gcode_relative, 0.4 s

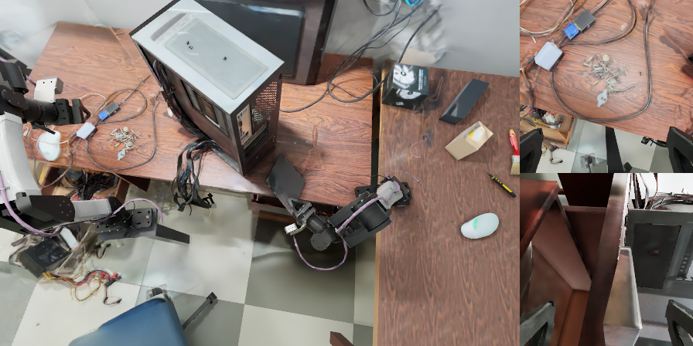R 3 -139 -7, 75 64 -15, 9 13 99, 80. L 274 518 292, 43 -1 -90, 2 -100 2, 90. Camera -192 -10 959, 32 -2 -95, -10 -99 -1

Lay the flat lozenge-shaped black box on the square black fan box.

T1 G91 G1 X-0.3 Y0.1 Z0.2 A0.0 B0.0 C0.0 S80.4
